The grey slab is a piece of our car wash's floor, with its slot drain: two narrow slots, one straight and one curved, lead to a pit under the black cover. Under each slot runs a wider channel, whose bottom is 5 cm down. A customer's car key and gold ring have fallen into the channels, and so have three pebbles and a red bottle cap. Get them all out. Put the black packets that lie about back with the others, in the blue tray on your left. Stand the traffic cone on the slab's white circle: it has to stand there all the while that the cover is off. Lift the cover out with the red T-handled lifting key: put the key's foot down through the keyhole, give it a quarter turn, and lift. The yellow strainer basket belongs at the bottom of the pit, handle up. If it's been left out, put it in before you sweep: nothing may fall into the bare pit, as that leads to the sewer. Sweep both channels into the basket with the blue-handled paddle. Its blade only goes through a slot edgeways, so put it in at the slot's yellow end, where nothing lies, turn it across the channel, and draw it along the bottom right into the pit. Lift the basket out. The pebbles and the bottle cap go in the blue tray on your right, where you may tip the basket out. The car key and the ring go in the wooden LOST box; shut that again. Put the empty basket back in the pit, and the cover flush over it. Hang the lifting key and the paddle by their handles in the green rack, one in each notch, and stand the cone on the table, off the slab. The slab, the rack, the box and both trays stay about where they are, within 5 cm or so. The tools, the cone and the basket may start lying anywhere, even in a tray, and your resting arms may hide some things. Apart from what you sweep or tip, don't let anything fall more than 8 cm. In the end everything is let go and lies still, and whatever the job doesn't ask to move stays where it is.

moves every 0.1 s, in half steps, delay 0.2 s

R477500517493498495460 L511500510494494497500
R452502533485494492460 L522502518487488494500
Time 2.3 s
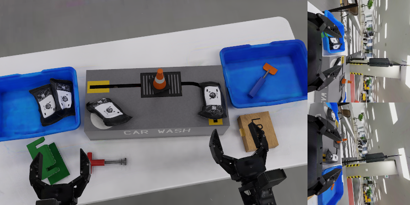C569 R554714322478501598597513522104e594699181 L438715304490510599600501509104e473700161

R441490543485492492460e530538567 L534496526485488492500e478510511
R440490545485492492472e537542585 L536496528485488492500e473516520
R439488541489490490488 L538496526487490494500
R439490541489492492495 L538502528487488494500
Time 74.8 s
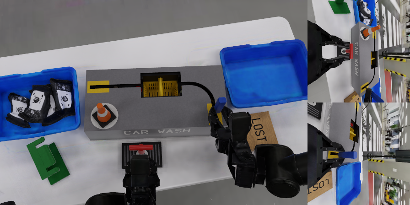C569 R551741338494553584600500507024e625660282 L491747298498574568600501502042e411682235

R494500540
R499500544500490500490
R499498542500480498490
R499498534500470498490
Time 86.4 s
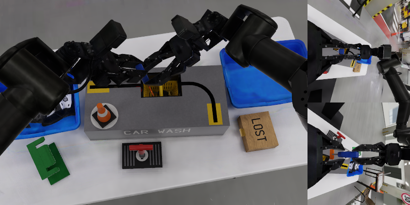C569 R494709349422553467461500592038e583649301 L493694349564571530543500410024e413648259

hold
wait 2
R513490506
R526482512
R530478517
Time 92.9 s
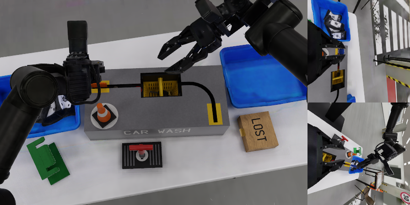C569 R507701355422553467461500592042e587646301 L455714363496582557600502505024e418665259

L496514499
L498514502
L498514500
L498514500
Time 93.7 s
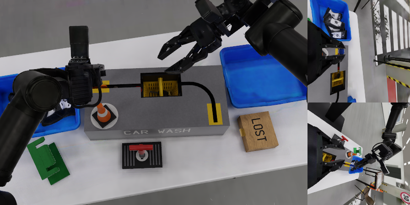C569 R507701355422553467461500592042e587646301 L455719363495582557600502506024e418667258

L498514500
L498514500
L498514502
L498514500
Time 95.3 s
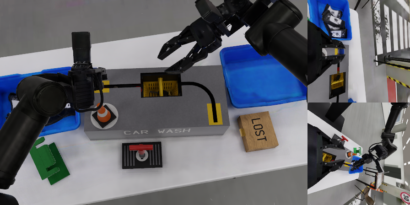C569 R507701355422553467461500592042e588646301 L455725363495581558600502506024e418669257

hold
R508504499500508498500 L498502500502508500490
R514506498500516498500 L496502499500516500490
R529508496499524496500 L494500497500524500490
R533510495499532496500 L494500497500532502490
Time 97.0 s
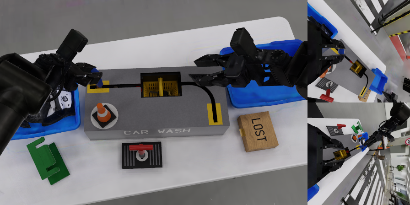C569 R530710356426560532542503591042e630632281 L456725362541581541571501429024e413655258

R536514491498534498500 L496500501502536502490e518508517
R534514491498534498500 L496502501500536500490e525510522
R534514491497534495500 L498502502500534498490
R534514491497534495500 L494504501500534502490
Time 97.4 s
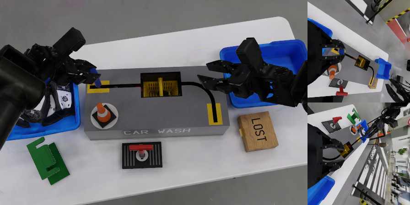C569 R538712356439562549564503577042e635633275 L456725361550582529548501413024e416654261

R534514491498534498500 L504500503500526502490
R534516491498534498500 L515500504502516502490
R534518489496534497500 L528500504502508500490
R534516491496534497500 L538500502
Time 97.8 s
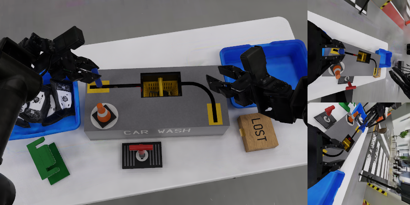C569 R547715355458564564584501554042e638635272 L458725361555582517527502404024e422655266

R531516493496534497500 L544502501
R528514492498532498500 L549500499
R518510491498522498500 L549500499
R513510492498514498500 L549500499
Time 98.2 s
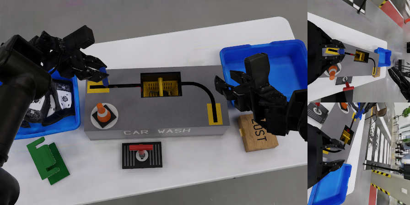C569 R555718355477566572595500530042e638637273 L465725362555582517527502404024e424655268

R507504497500508500500 L549500499
R501502496 L547500499
L547500499
L549500499
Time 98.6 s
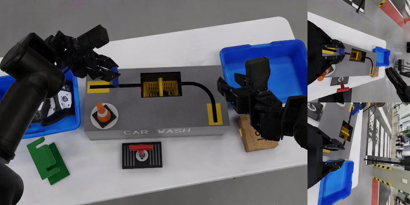C569 R557719354482566573597500524042e637638273 L473725362555582517527502404024e426656269

L549500499e517514507
L547500499e517514507
L549500499
L547500499
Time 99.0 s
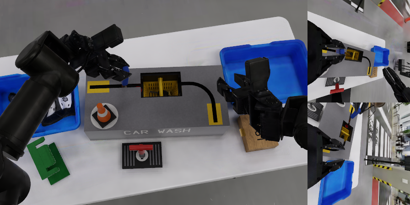C569 R556719354482566573597500524042e637638273 L481725363555582517526502404024e429656271

L549500498
L547500499
L543488499
L535476499
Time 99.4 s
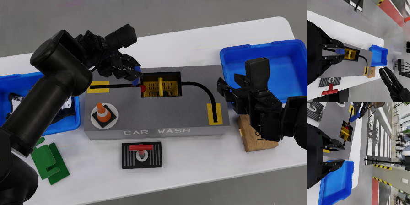C569 R556719354482566573597500524042e637638273 L490725363555582517526502404024e432657272

L520452501
L510442502
L512434502
L520430503503504494490
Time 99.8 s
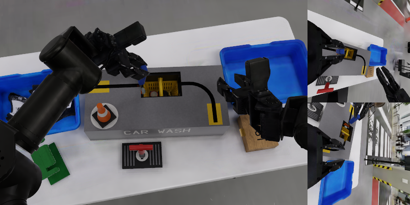C569 R556719354482566573597500524042e637638273 L493722362553583516528501404024e433656274

L523438506505504495490
L500500500500500500490
L500500500
L510476500
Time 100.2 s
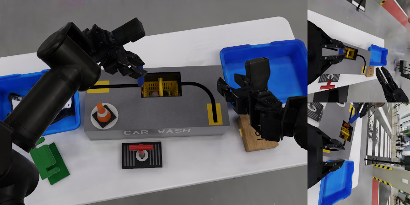C569 R556719354482566573597500524042e637638273 L492721362552584516529500404024e433654274

L508492501
hold
hold
hold
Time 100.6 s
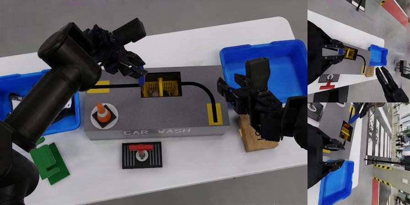C569 R556719354482566573597500524042e637638273 L493721362552584516529500404024e433654274

hold
hold
hold
hold
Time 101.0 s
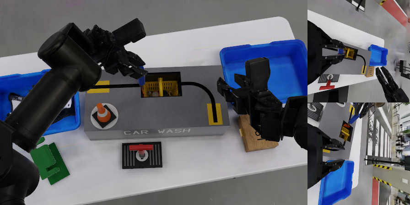C569 R556719354482566573597500524042e637638273 L493721362552584516529500404024e433654274

hold
L500506500
L500512500
L508510501
L518504503
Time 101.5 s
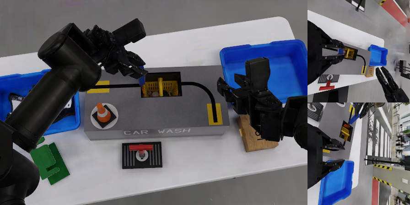C569 R556719354482566573597500524042e637638273 L493721362552584516529501404024e433654274

L522502503
L520500503
L518500503
L518498503
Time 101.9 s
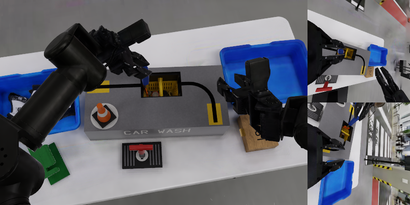C569 R556719354482566573597500524042e637638273 L496722363552584516528500404024e435655275

L510494502
L502490502
L498474502
L500462500
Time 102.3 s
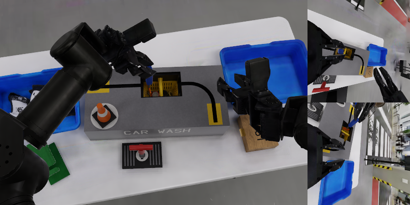C569 R556719354482566573597500524042e637638273 L499722363552584516529500404024e437654276

L500446500
L500440500
L500436502
L500438500
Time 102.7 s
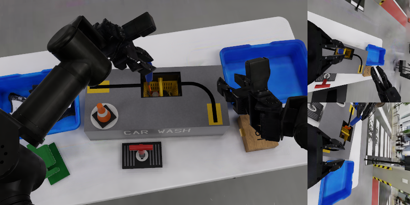C569 R556719354482566573597500524042e637638273 L499715363552584516529500404024e436651276

L500462500
L500484502
hold
hold
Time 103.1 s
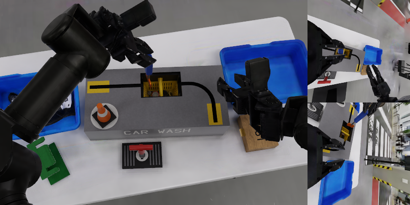C569 R556719354482566573597500524042e637638274 L499705364552584516529501404024e435647276

hold
R477510503500502500500 L483482481500494498490
R457522505498506500500 L465466462500486498490
R461522502 L470468471500488500490
R461524504498504500500 L476466470500490500490
R450528506498508500500 L472460461502486498490
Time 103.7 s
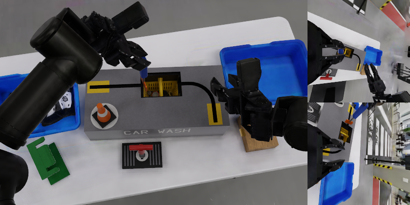C569 R551721354484567573598500522042e632639279 L494702359551584519535500406024e429646272

R437532504498506500500 L460452459502482498490
R463522504 L478470472500492500490
R463524504498504500500 L480472473500492500490
R450528506498508500500 L467464463502486500490
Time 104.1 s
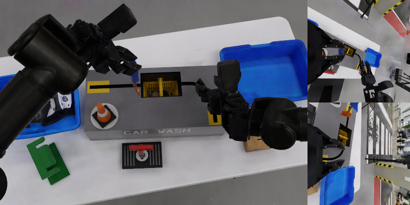C569 R541726355487567573598500518042e621642288 L488694352549583524545500410024e420644266

R435532504498506500500 L458452457502482498490
R463522504 L478472472500490498490
R463522506498504500500 L478472472502490500490
R452528509498508500500 L466468460500486500490
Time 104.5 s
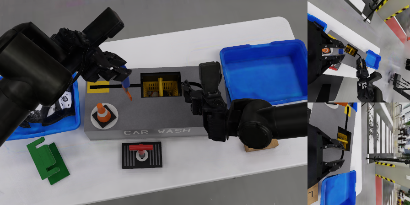C569 R532730356490568572599500514042e611646294 L482688346547583529553500415024e415643261

R434530506498506500500 L458456457502482498490
R463522504 L475472476502490500490
R463520504500504502500 L474480474500490500490e478486472
R452526507498508500500 L458482461500482500490e472488461
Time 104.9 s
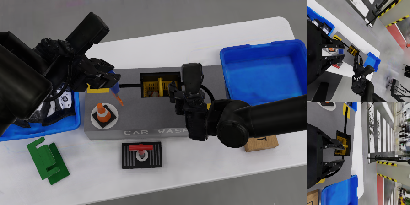C569 R522735358493569572599499510042e600650298 L476681339544583534561500421024e410643256

R437532504498506500500 L440474456502476500490
R463518506 L468482475502486498490
R479516503500504500500 L465502476500486498490
R477516505498506500500 L450518470500480500490e466492444
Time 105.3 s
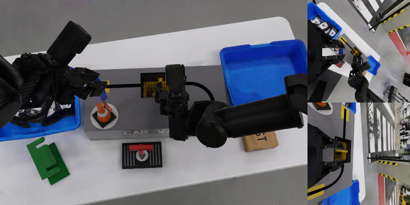C569 R513739359496570571600500507042e589654299 L468677332539583540570501429024e405642250

R465518503 L438520466500476500490e462484429
R481510503 L443532475500478500490
R496506499 L448546482498480500490
L448558480498480500490
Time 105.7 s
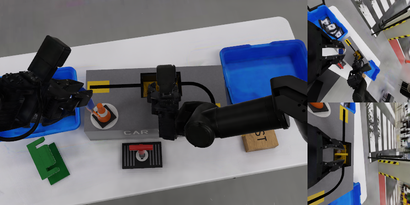C569 R508742359498570571600499504042e584657300 L458680326534582546580501440024e400641239

L470536485498488500490e486496459
L473540490498490502490
L466550495500488500490
Re505514497 L455566489500484500490
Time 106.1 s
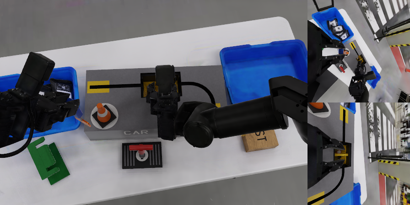C569 R508742359498570571600499504042e583657300 L449688324529582549586500450024e396642229

Re505514497 L473544490498490500490
L475544490498492502490
L466552495500488500490
L457568489498484500490
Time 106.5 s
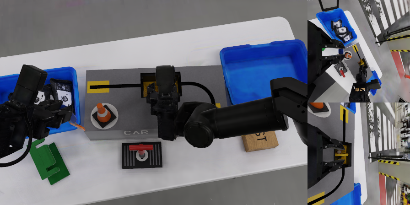C569 R508743359498571571600500504042e584658299 L443697323524582552590500457024e394643223

L473544490498490502490
L475544490498490502490
L468552495500488500490
L457568487498484500490
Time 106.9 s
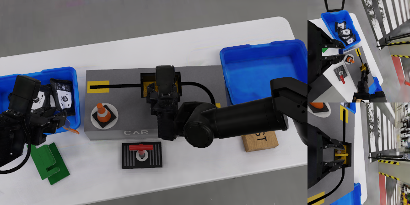C569 R508742359498570571600500504042e584658299 L436707323519582554594500466024e393644217

L475544490498490500490
L473544490498490500490
L464550496500488500490
L453568489498484502490
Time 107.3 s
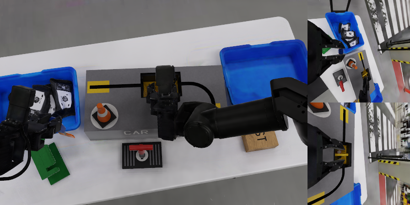C569 R508742359498570571600500504042e584659299 L430717322515582555596500473024e393645214

L473542492498490500490
L467532481498494500490
Re503510496 L452526480500494500490
Re503512496 L459526479498494502490
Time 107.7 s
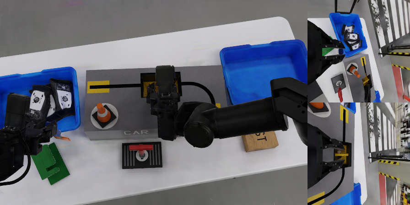C569 R508742359498570571600500504042e584659299 L424726321511582556598500481024e393646212

L469512481
L471504481
L471504481
L476504484
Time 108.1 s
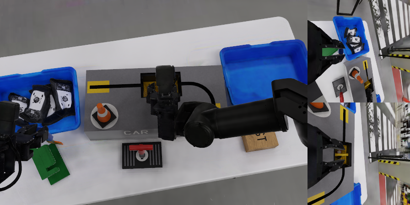C569 R508743359498571571600500504042e585660299 L416729317510582557599500483024e393644208

L478504486
L479504489
L483504489
L483504489
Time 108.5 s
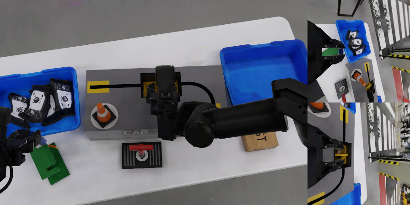C569 R508742359498571571600500504042e585660299 L412729315510582556599500483024e393642205

L487508492
L493514495
L494514497
L496508497498500500520
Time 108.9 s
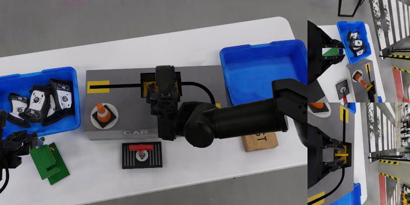C569 R508742359498570571600500504042e585660299 L410730313509582557599500484024e393642204

L500502500500500500520
L500502500500500500518
L500502498500500500507
L501502496
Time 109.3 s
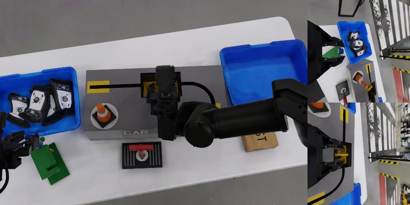C569 R508742359498570571600500504042e585660299 L410731314509582556599500484039e393642204

hold
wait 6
R498520510 L498478490
R499536518 L497460481
R500534512 L494458487
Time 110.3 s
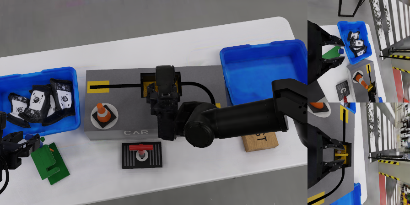C569 R508743360498570571600500504042e584660299 L410731312510582556599500484043e393642203

R500530510 L497466491
R496528512 L500472490
R498528510 L499472492
R499524506 L499478494
